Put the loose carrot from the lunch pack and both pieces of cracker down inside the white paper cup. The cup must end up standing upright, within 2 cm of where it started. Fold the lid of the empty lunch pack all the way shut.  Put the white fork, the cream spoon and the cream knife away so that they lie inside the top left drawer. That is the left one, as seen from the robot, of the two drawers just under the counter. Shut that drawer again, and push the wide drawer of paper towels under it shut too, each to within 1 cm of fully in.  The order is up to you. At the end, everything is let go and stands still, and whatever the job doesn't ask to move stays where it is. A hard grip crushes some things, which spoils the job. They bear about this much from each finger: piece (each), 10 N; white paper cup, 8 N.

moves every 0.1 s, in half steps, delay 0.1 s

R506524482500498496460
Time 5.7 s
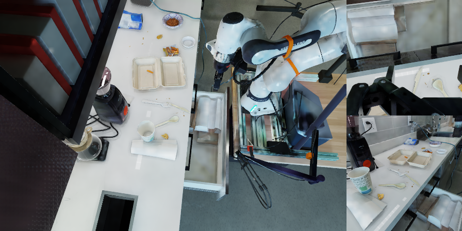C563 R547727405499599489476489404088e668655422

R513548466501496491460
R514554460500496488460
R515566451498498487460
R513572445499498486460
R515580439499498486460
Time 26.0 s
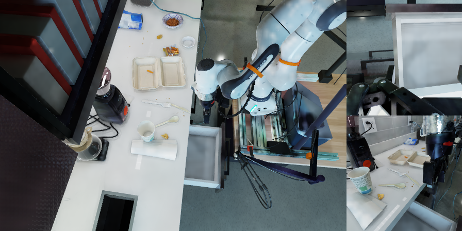C563 R538761380514597481483483403088e625638430

R409472542
R404476546506502501500
R394474551508502502500
R406482547507502500500
R402484549511498502500
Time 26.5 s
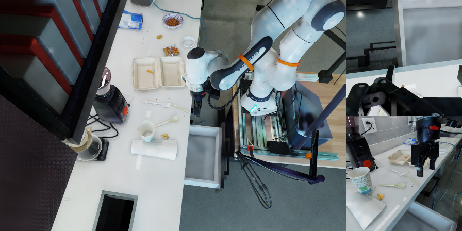C563 R526754386512597480481483403088e621637430

R395486552512496503500
R386486556515496506500
R401490551514496504500
R398492552514496504500
R393494556514496504500
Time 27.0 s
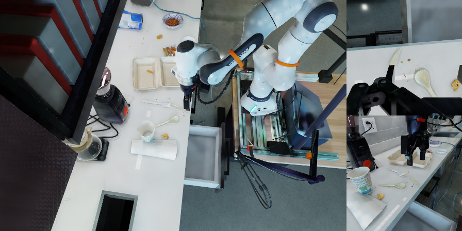C563 R514750392509598485483487402088e615637427

R386492561515496506500
R399496554514496504500
R398496556514496504500
R392496558516496505500
R386494561515496506500
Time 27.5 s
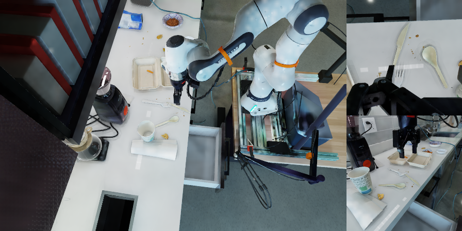C563 R501747399505599490485491402088e608638425

R398496556516496505500
R406500554514496504500
R413502549514496504500
R420502546512496503500
R426502543512496503500
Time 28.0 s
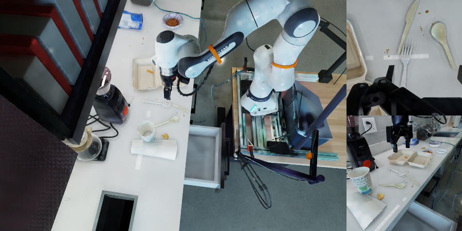C563 R489744404502600494487494401088e601639423

R433504540512498503500
R438506538512498503500
R445508535511498502500
R448508534511498502500
R448508534511498502500
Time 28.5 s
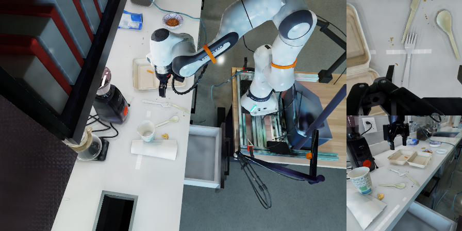C563 R485743406501600496487496401088e597639423

R448506534511498502500
R453508533511498502500
R457510530509498501500
R462512529509498501500
R466512526509498501500
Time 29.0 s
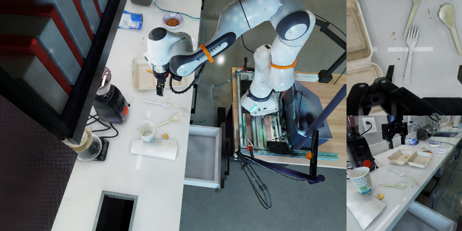C563 R482742408500600497488497401088e595640422

R466512526509498501500
R467510525509498501500
R472510521507500500500
R480510511
R488506505
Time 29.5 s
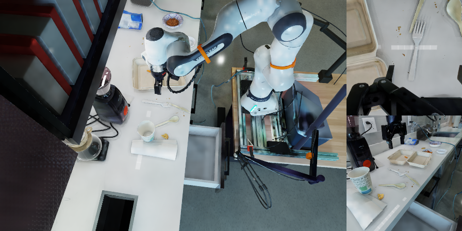C563 R478744411500600500488500401088e593641421

R497500498
R502496497
R505494496
R506496497
R505498499
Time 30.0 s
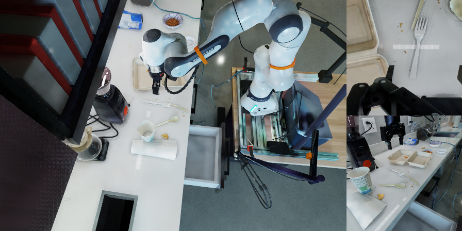C563 R477744411501600501489501401088e590641421

R507498500
R507498500
R507498500
R505498499
R505498499
R505500499
R505500499
R505502499
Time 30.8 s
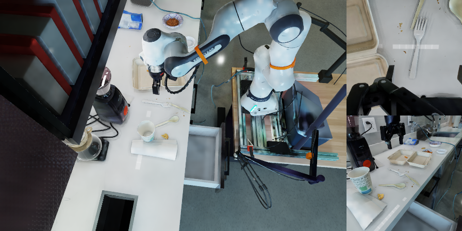C563 R477743411501600501489501401088e591641421

R504502500
hold
hold
hold
hold
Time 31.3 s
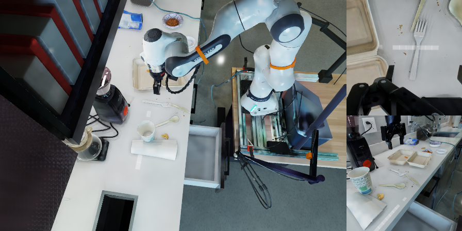C563 R478744411501600501489501401088e591641421

hold
R489528498499502502460
R480554498499506502460
R470580496499510502460
R461594496499512502460
R459594495499512502462
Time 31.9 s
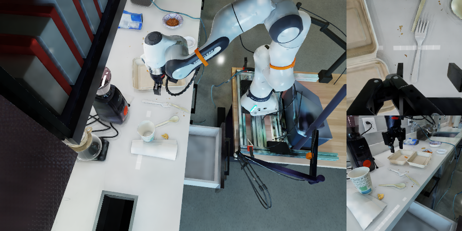C563 R477751411501600501485502401056e589642420

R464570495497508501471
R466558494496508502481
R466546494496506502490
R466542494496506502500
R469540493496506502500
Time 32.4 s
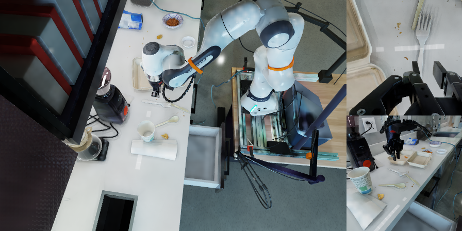C563 R475761411501600502482502402027e583644418

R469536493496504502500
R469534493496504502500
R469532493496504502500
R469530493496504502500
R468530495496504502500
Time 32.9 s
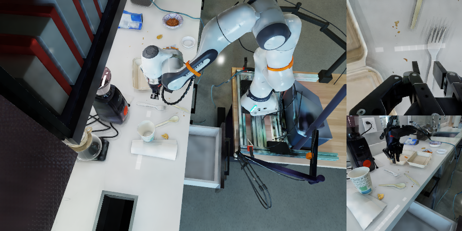C563 R473765411501600502480502402027e580646417

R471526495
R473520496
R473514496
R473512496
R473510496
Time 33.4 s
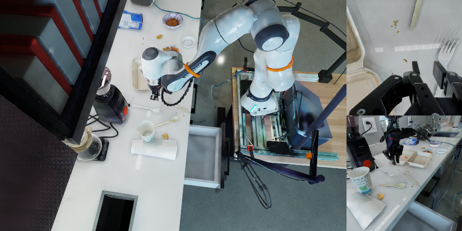C563 R473767411500600502479502402027e578647417

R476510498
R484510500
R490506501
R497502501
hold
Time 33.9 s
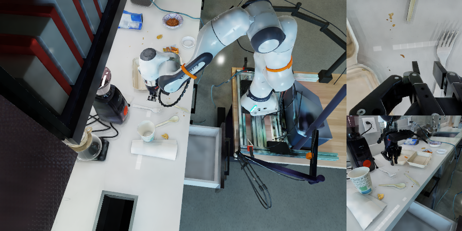C563 R469769411500600501478501403027e576648416

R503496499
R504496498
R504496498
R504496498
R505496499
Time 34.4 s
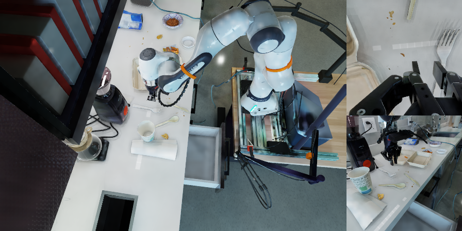C563 R469769411500600501479500402027e576648416

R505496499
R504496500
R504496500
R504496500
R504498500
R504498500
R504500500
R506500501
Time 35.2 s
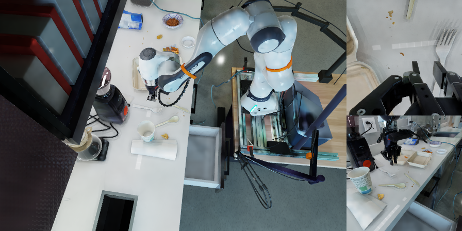C563 R469768410499600500479500402027e576648416

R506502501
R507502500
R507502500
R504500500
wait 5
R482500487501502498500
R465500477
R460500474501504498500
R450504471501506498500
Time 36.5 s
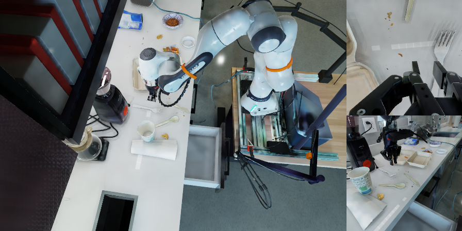C563 R469767409499600500479500402027e576648416

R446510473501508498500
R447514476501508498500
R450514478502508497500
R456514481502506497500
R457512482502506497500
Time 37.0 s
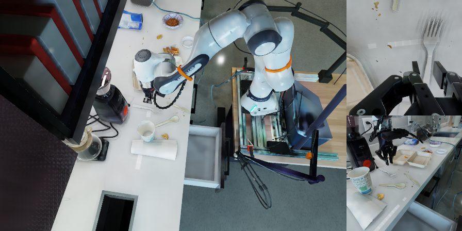C563 R464767405499600499478499402027e572650415

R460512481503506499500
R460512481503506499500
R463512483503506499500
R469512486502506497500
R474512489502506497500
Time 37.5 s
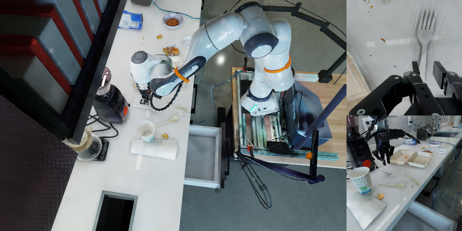C563 R460767403499600499477499403027e570652414

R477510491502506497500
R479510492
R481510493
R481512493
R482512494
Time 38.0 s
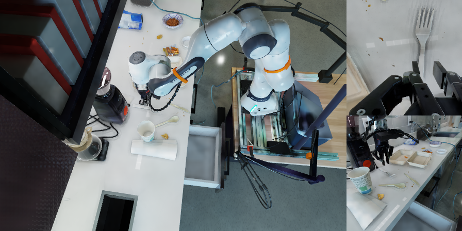C563 R459767403500600499476499403027e569653413

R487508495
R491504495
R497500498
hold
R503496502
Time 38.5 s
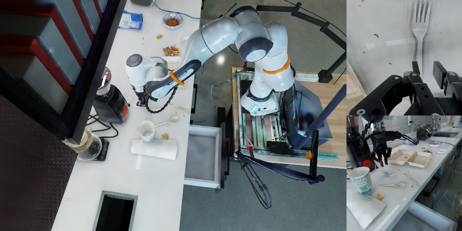C563 R457769402501600500475500403027e566655412

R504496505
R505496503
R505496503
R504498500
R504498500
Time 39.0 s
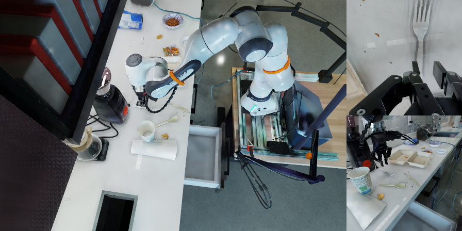C563 R457768402501600500474500403027e566655412

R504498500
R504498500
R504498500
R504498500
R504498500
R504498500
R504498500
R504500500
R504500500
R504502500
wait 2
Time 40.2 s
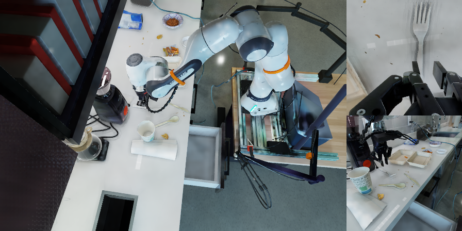C563 R458768402501600500474500403027e567655412

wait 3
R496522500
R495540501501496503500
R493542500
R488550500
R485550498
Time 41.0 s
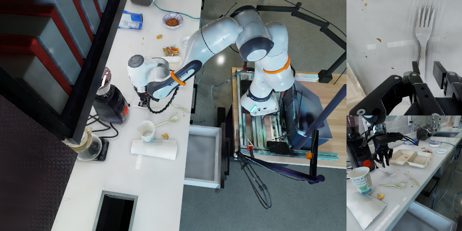C563 R459772403501600500476501403027e566655412

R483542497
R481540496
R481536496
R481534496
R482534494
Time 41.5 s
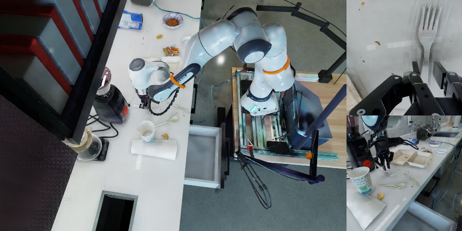C563 R459777403501600500476501403027e565657411

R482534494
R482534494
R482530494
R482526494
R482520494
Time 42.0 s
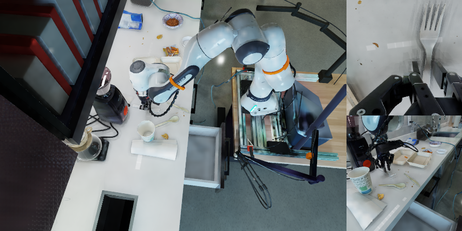C563 R459780403501600501476501403027e563658411

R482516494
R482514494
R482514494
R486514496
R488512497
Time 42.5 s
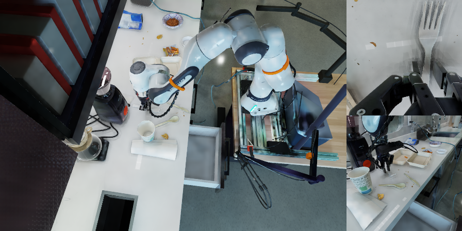C563 R458781402500600500476501403027e563658411

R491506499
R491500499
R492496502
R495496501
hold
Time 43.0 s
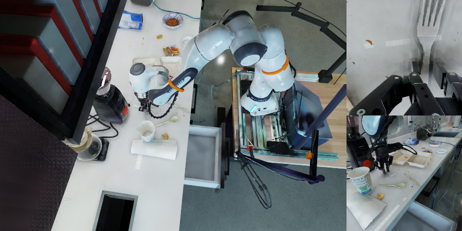C563 R457782402499600500476500403027e562659411

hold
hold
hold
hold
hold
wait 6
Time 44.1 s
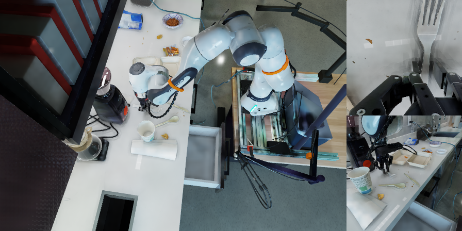C563 R457782402500600500476500403027e562659411

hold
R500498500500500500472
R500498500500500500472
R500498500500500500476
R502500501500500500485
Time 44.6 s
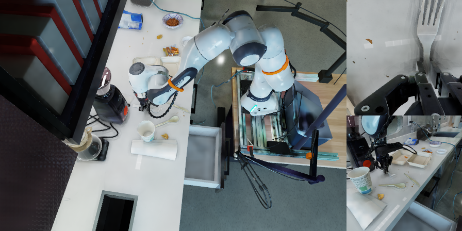C563 R457782402500600500476500403010e562659411

R502500501500500500490
R502500501500500500490
R502500501500500500490
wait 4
R502474501
R503448502
R531446495500512500490
R562450490500526500490
R562466490500524500490
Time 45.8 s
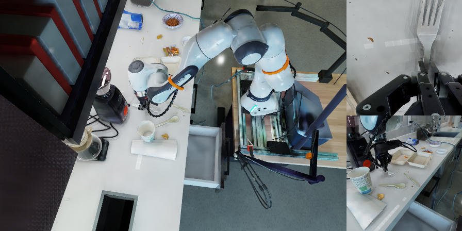C563 R458777402500600499472499404010e564657411

R584484487503530499490
R597492485502534501490
R600496484503536502490
R603496479504538505490
R605494475503538506490
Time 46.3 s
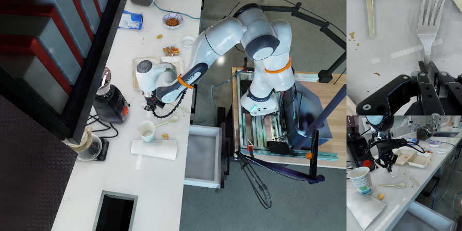C563 R472776398504600499454500411010e572651412

R606494474505538507490
R581492485505528507490
R579492479505530507490
R578492474502536508490
R570494476502534508490
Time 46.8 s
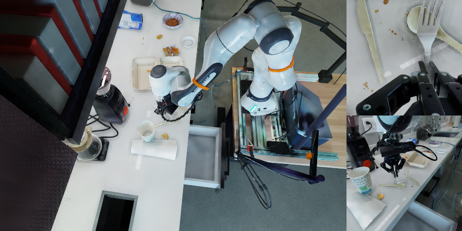C563 R486776392504600499437502422010e582646412

R575496467504538509490
R578496462504544509490
R565494468504536509490
R569494461502536508490
R572494456502540508490
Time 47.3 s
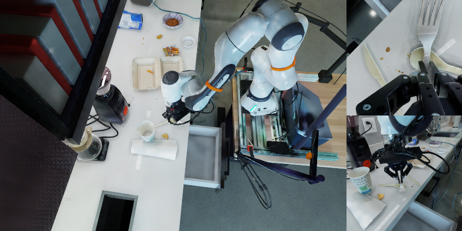C563 R498777385504600500421503439010e589643413

R565494459502536508490
R569496453502536508490
R571496449502540508490
R566496455501536510490
R569496450499538509490
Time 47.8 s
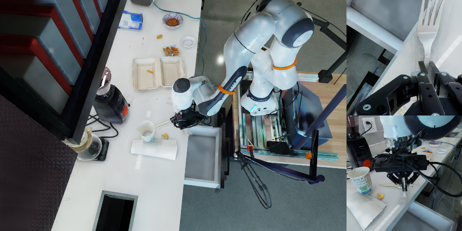C563 R510777375504600500409504459010e594641414

R572494447499540509490
R566494455499536509490
R569494450499538509490
R571496449499540509490
R564496454499536509490
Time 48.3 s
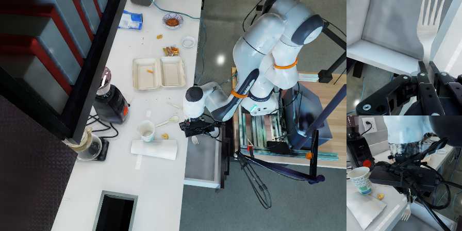C563 R522778365504600500402504482010e599639415

R568498452501540510490
R569500450499542509490
R557502457499536509490
R547528467499528509490
R536552475499522509490
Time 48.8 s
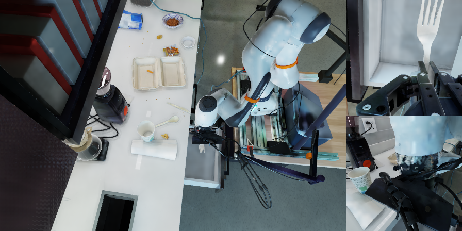C563 R533778357503600501400503502010e602639414

R527566481499518506490
R517586487499510506490
R506598490499506506490
R502606492499504506490
R501588491
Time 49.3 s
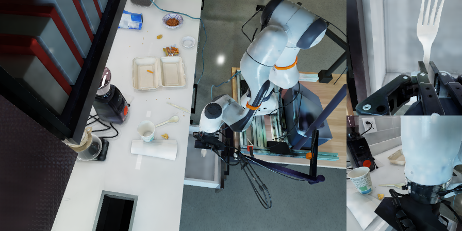C563 R537790355502600500401502510010e597641408

R501588491
R497588489
R496596486
R495580485
R494586483
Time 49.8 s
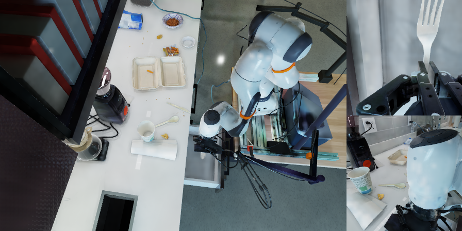C563 R538808356502600501401502511010e586648398

R492582482
R492580482
R492562482
R494554483
R492546482
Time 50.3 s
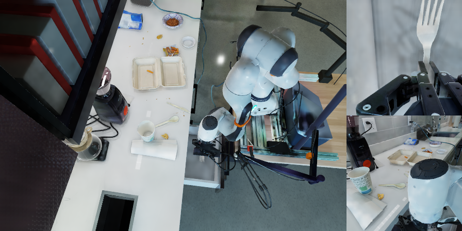C563 R538819356502600501401502511010e578655391

R494542483
R496530484
R496528484
R496524484
R496524484
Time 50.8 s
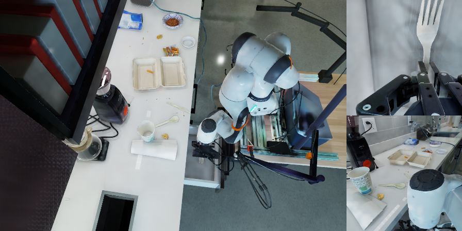C563 R538825356502600501401502511010e573660387

R497524485
R497524485
R497524485
R497518485
R497512485
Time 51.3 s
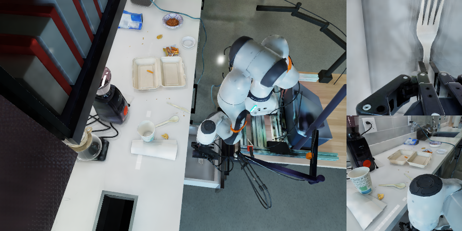C563 R538829356502600501401502511010e571662385

R497508485
R499504486
R501502487
R502502492
hold
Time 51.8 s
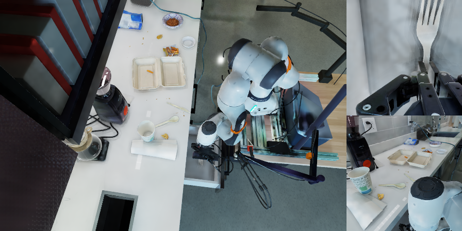C563 R538830354500600500401500511010e571664384

hold
hold
R498498503
R498498503
R498498503
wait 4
R500498500501500498518
R500498500501500498518
